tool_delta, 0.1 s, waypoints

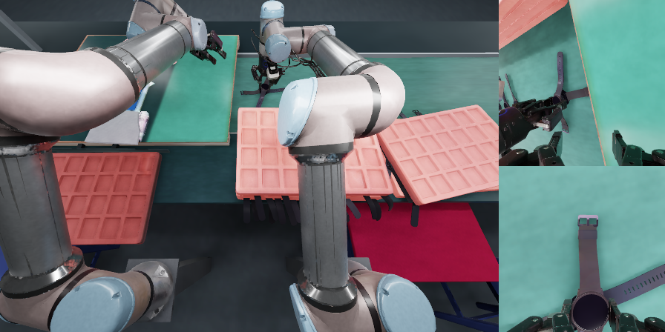R 78 638 703, 0 100 -1, 96 0 -29, 42. L -124 498 707, 62 78 11, -77 58 25, 58. Camera 649, 0 91 40, 100 0 0

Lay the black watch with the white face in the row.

R501500475500500499460 L500499500500500501501
